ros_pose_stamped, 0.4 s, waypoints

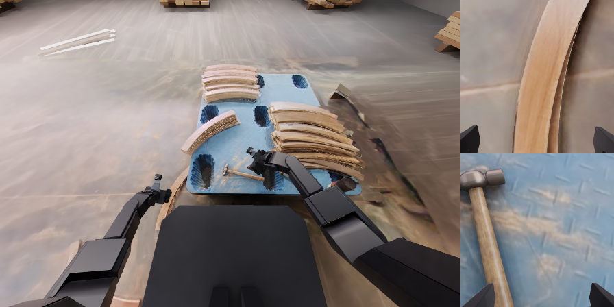R 518 -100 244, 35 46 -81, 87 -48 10, 64. L 387 387 127, 39 0 -92, -11 -99 -5, 77. Base. Camera 216 21 865, 50 -1 -87, 0 -100 1
right_pose: {position: {x: 0.5176, y: -0.0996, z: 0.2442}, orientation: {x: -0.813, y: -0.495, z: -0.284, w: 0.112}}
right_gripper: {position: 0.0639}
left_pose: {position: {x: 0.3870, y: 0.3869, z: 0.1274}, orientation: {x: -0.978, y: 0.061, z: -0.201, w: 0.014}}
left_gripper: {position: 0.0766}
base: {forward: 0.0000, left: 0.0000, turn_left: 0.000}

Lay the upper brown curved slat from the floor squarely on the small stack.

right_pose: {position: {x: 0.4841, y: -0.0634, z: 0.2151}, orientation: {x: -0.763, y: -0.591, z: -0.205, w: 0.160}}
right_gripper: {position: 0.0652}
left_pose: {position: {x: 0.3042, y: 0.4060, z: 0.0677}, orientation: {x: -0.992, y: 0.062, z: -0.109, w: -0.008}}
left_gripper: {position: 0.0776}
base: {forward: -0.0003, left: 0.0000, turn_left: 0.000}
